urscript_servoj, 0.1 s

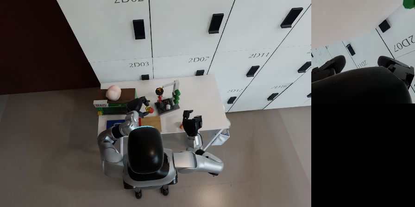R joints 4 -54 49 -7 -83 72 -32, 275 -259 129, 76 -53 -39, 65 57 50, 57, tips -18 50 129, -19 117 126, -50 44 58. L joints -49 27 -48 -30 -4 85 11, 318 3 168, 9 -61 -79, 98 -9 17, 30, tips 10 64 123, 11 102 130, 46 41 54. Camera -126 -34 1085, 46 -1 -89, -7 -100 -2
servoj([0.0678, -0.9393, 0.8602, -0.1280, -1.4421, 1.2559, -0.5651]) # right
rq_move(103) # right
set_thumb([-0.018, 0.050, 0.129]) # right
set_index([-0.019, 0.117, 0.126]) # right
set_middle([-0.050, 0.044, 0.058]) # right
servoj([-0.8539, 0.4744, -0.8327, -0.5310, -0.0653, 1.4841, 0.1881]) # left
rq_move(174) # left
set_thumb([0.010, 0.064, 0.123]) # left
set_index([0.011, 0.102, 0.130]) # left
set_middle([0.046, 0.041, 0.054]) # left

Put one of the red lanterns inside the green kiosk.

rq_move(87) # right
set_thumb([-0.018, 0.051, 0.129]) # right
set_index([-0.019, 0.116, 0.126]) # right
servoj([-0.6694, 0.6326, -0.6990, -0.6644, -0.0852, 1.2852, 0.1544]) # left
rq_move(255) # left
